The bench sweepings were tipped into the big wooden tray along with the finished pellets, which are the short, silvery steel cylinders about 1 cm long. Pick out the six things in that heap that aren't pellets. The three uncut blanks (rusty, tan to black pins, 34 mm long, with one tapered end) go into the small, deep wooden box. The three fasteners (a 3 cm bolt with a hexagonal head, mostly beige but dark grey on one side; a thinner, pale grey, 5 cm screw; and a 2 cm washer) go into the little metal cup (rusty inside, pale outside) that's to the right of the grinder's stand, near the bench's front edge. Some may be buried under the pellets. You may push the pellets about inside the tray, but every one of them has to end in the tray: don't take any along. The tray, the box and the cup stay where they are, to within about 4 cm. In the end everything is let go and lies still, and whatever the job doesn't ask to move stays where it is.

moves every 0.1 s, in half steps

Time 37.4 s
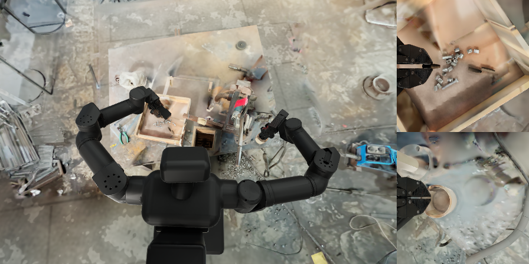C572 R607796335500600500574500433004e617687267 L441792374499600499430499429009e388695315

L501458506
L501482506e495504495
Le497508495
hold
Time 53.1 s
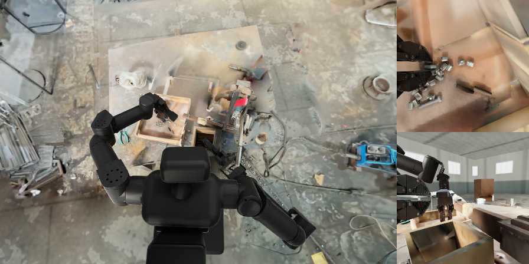C572 R511761322435515575510599489010e600715212 L447810375500600500439500421017e397711314

L500500500500500500484
L500500500500500500484
L500500500500500500490
L500500500500500500494
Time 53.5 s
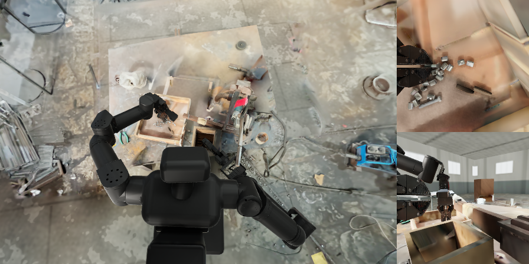C572 R511761322435515575510599489010e600715212 L447810375500600500439500421007e396711314

L500500500500500500494
L500500500500500500494
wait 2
L500474500
L500448500
L501418506
L502402508
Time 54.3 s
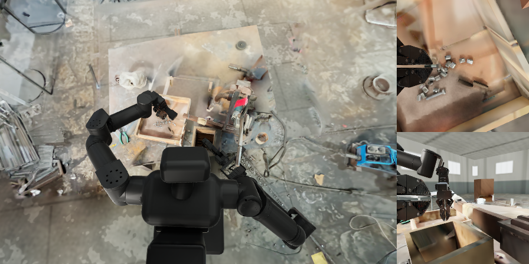C572 R511761322435515575510599489010e600715212 L447800374499600498439498421007e393707314

L504410507
L504424509
L503458505
L501482506
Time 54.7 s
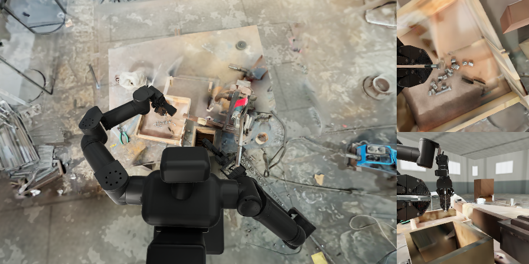C572 R511761322435515575510599489010e600715212 L448789375500600500438500421007e390703314

L499496502
hold
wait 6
R476504512500500500524 L506494492497504497495
R453508527498500499524 L511486485494506493495
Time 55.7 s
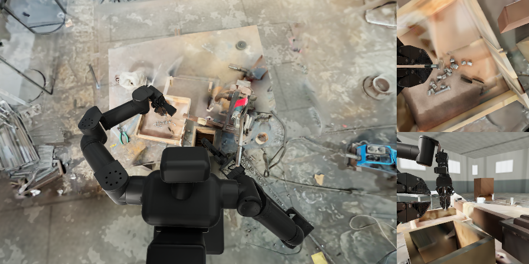C572 R508763324435516574511599488020e598718212 L448788374502600498437499422007e390702314

R437506535498500499519 L512480482494506493495
R434504540498500499507 L514480482494508493495
R437504537498500499500 L516482481494508493495
R438502539498500499500 L516480481492508492495
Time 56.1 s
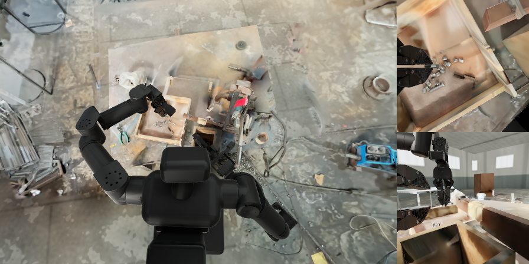C572 R496765331436520574513598485033e588731216 L451784370507600493433499425007e388701313

R435504537498500499500 L517478479492510492495
R435504537500500498500e432558526 L514478482494508491495
R435506537498500499500e430554526 L517478477492508492495
R436506539498500499500 L518478475492510492495
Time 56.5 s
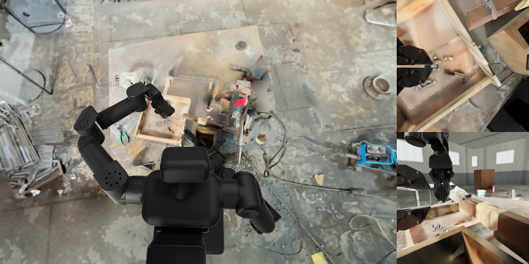C572 R484767338437523574515597482033e576742221 L455779365512598486429499430007e388700313

R438504539497500497500 L521478476494510491495
R440506540 L521482476494506493495
R446506541 L521484476495504495495
R456508536 L519488477497504497495
